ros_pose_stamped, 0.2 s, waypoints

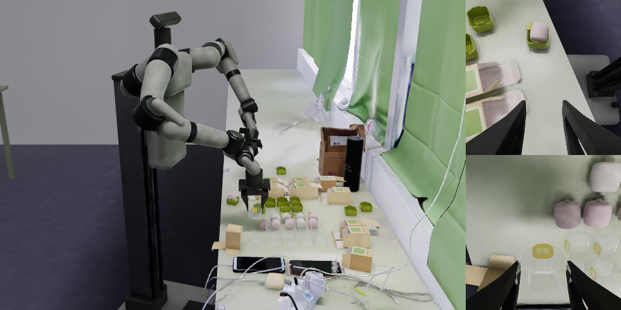R 427 -180 95, 2 6 -100, 95 30 3, 42. L 280 168 119, -4 -71 -70, -100 2 4, 33. Base. Camera 847 -1666 844, -30 89 -34, 95 32 0
right_pose: {position: {x: 0.4267, y: -0.1796, z: 0.0954}, orientation: {x: -0.590, y: -0.807, z: -0.029, w: 0.011}}
right_gripper: {position: 0.0420}
left_pose: {position: {x: 0.2804, y: 0.1679, z: 0.1188}, orientation: {x: 0.653, y: -0.652, z: 0.256, w: 0.287}}
left_gripper: {position: 0.0333}
base: {forward: 0.0000, left: 0.0000, turn_left: 0.000}

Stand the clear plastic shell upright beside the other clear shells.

right_pose: {position: {x: 0.4324, y: -0.1856, z: 0.0774}, orientation: {x: -0.594, y: -0.804, z: -0.008, w: 0.002}}
right_gripper: {position: 0.0368}
left_pose: {position: {x: 0.2780, y: 0.1724, z: 0.1153}, orientation: {x: 0.646, y: -0.679, z: 0.239, w: 0.255}}
left_gripper: {position: 0.0308}
base: {forward: 0.0000, left: -0.0001, turn_left: 0.000}
